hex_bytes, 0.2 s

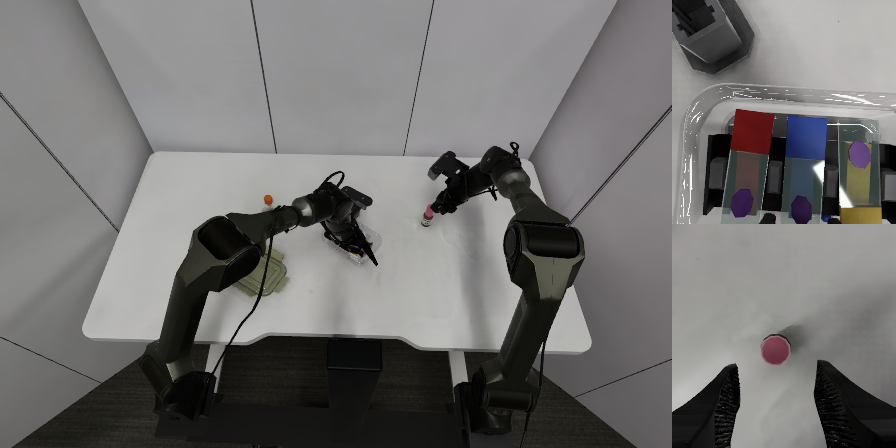R 263 798 603, -31 91 26, 63 0 78, 39. L 22 856 520, 12 98 16, 79 0 -61, 23. Camera 910, 0 83 56, 100 0 0

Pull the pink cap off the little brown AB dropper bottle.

80080080080080080099D80F80277A800800800C74
